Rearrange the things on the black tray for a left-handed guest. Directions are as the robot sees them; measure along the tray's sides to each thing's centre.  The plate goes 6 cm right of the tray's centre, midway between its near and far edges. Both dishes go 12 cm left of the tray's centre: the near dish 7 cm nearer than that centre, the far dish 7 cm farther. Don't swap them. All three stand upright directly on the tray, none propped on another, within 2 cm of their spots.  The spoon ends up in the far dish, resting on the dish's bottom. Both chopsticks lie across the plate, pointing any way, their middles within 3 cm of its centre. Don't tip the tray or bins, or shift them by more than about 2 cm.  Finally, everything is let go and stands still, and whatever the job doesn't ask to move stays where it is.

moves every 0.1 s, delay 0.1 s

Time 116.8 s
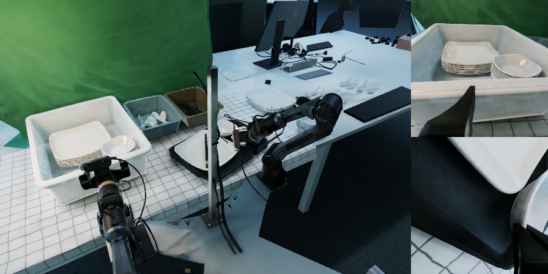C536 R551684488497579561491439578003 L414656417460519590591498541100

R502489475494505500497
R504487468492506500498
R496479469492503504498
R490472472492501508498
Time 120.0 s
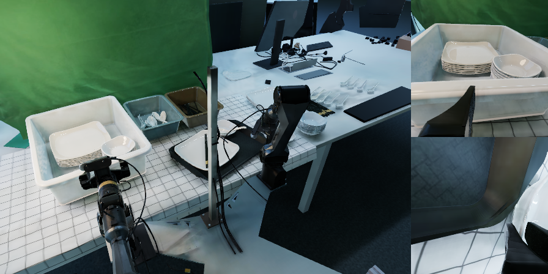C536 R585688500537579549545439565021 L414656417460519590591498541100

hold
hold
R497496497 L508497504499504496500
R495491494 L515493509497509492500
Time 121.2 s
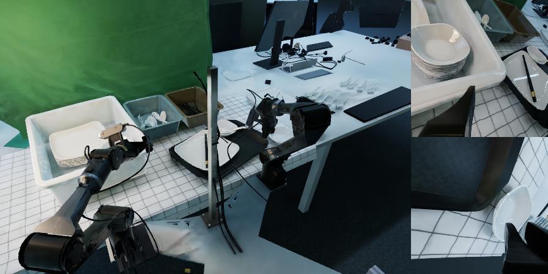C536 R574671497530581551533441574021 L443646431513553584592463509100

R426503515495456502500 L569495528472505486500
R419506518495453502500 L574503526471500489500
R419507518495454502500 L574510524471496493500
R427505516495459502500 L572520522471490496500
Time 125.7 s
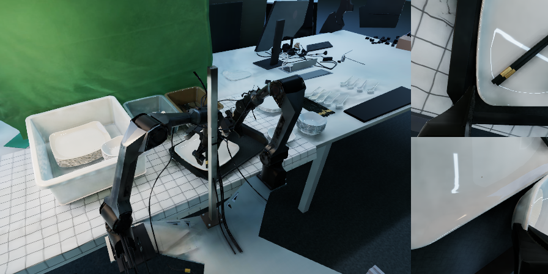C536 R530683510480588544458452577003 L504676456495597523562485577100

R499490506502502502497
R498491506502502502497
R498492506503501502497
R497493505503501503497
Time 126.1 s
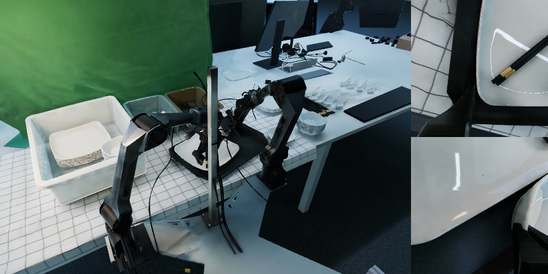C536 R531683510481588543459453578003 L504676456495597523562485577100

R497494505502501502497
R497496504
R497497503
R498499502
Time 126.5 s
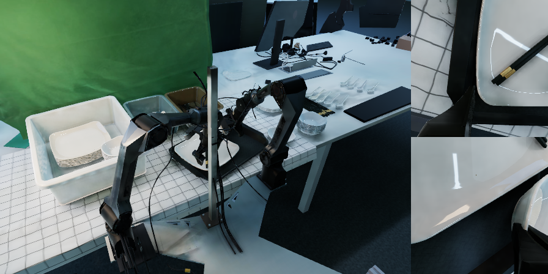C536 R530682511480588544460452578003 L504676456495597523562485577100

hold
hold
hold
hold
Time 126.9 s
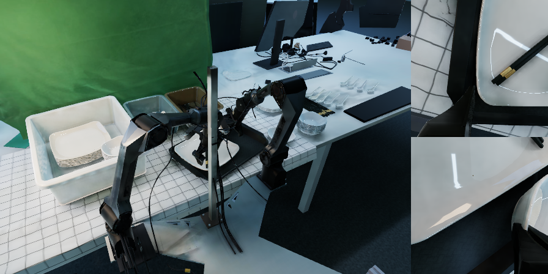C536 R530681512479587545461451578003 L504676456495597523562485577100

hold
R500497499501501500497 L501513501501500499500
R500493498501503500497 L503525501
R500482497503507501497 L503535501500500498500
R500473496504511501497 L503538501
R522473509506518501497 L501526500
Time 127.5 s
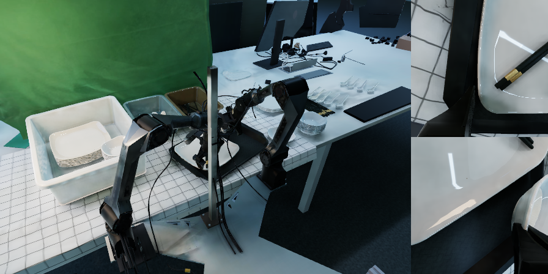C536 R529678511480586548466448578003 L505683456495597523562485577100

R544476522507523501497 L500514501
R562484532507524500497 L504505507501498499500
R569489536507524500497 L509503514501497499500
R556493530506518500497 L514502519500496500500
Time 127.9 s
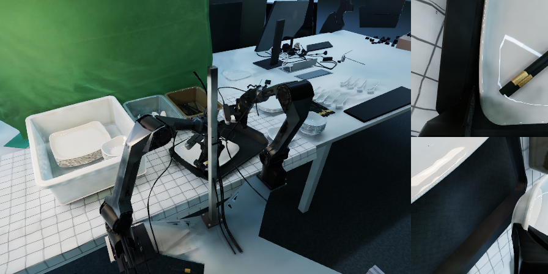C536 R542671519492581558487442580003 L506688457496597523561484577100

R540495523505512500497 L515500521500496500500
R521499513503505499497 L509499515500497500500
R509501506 L504499508
R504502502 L500499504
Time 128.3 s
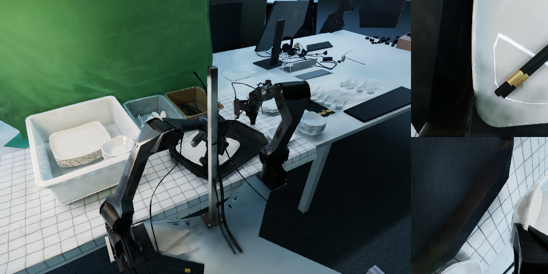C536 R555668526500577563500437577003 L510689462494597522559486579100

R503502501 L499499503
R503503501 L500499503
R502503500 L500499503
R501502500 L500499502
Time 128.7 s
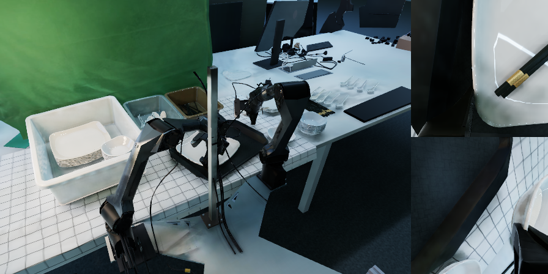C536 R555669526500577563499437577003 L510689462494597522559486579100

L500499502
hold
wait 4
L490499502502500499500
L480498503503500498500
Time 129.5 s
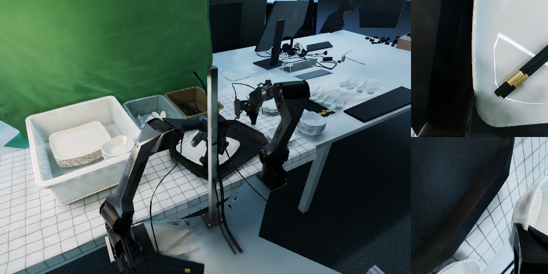C536 R555669526501578563498437578003 L510688463495597522558485580100

L465498514504501498500
L454499524505503500500
L449499532506507502500
L449499536507510503500
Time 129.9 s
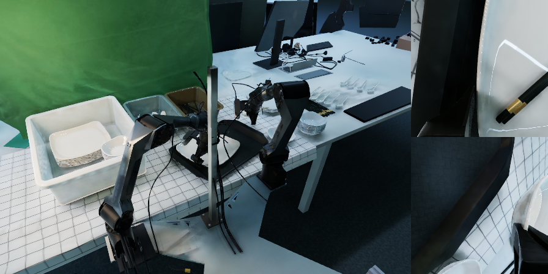C536 R555669526501578563498437578003 L499688469497596527557480579100

L459499530506511503500
L468499523505510503500
L488499516505508502500
L505499511505506502500
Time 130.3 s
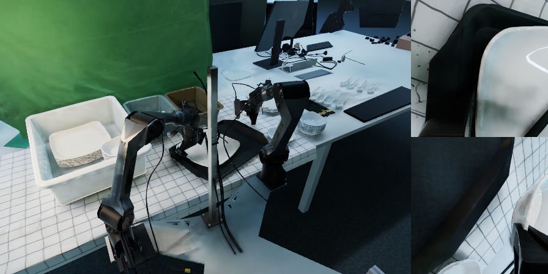C536 R555669526501578563498437578003 L486688480499594533564475573100

L519498512506505501500
L528498515507505501500
L534497518508505500500
L537497518509505499500
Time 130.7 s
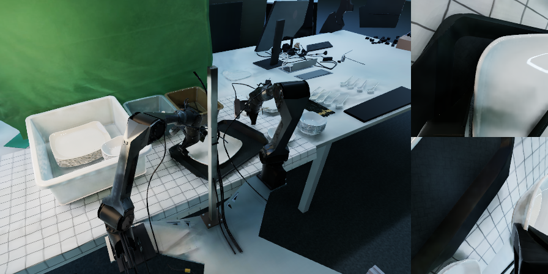C536 R555669526501578563498437578003 L489688485498592539568472568100

L536497518509505499500
L536497518509505499500
L536496519509505499500
L537496519509505499500
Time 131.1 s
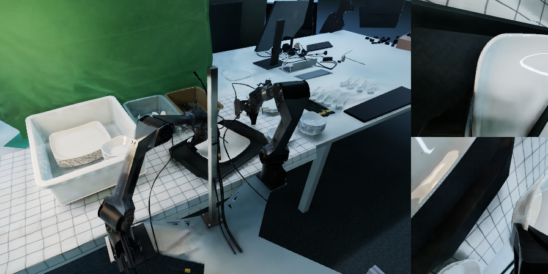C536 R555669526501578563498437578003 L500688493501588548571466562100

L533496516508505499500
L529496513507504499500
L520497506505503499500
L513498501503502499500
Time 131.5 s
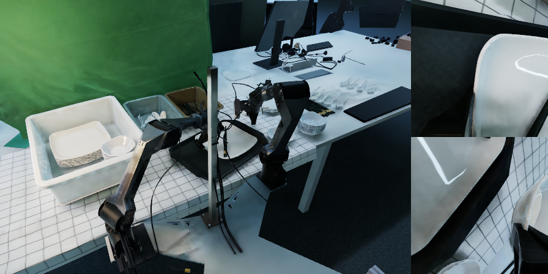C536 R555669526501578563498437578003 L507687498503584554572461557100

L509498499
L508498498
L508498498
L508498498
L507498498
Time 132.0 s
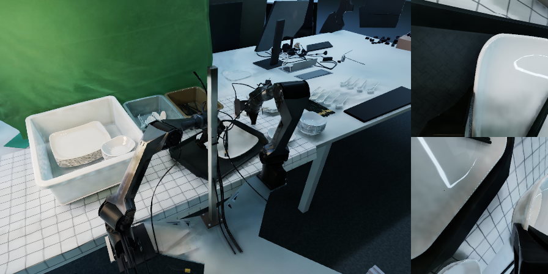C536 R555669526501578563498437578003 L508687498503584555573460556100

L505499499
L503499499
hold
hold
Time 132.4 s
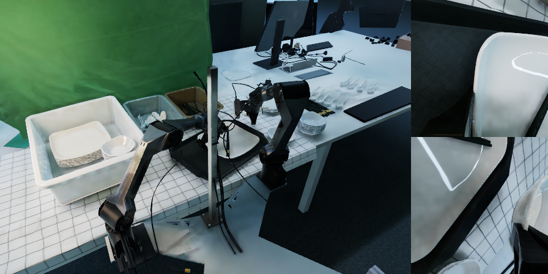C536 R555669526501578563498437578003 L510687498504583555573460555100

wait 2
L494494495
L489489490
R493501493500497500497 L481470483
R485502486500495500497 L474453478
R468504468500488500497 L462445476499503503500
